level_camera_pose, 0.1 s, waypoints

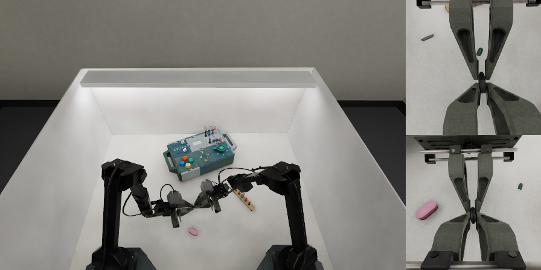R -18 918 392, -76 62 -21, -26 1 97, 5. L -47 927 383, 81 53 25, 29 0 -96, 5. Camera 975, 1 74 67, 100 -1 0
R495729348424562479474501597005 L488732346581553525529500404005

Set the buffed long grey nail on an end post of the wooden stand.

R495729348424562478473501596018 L488732346582553524528500404000
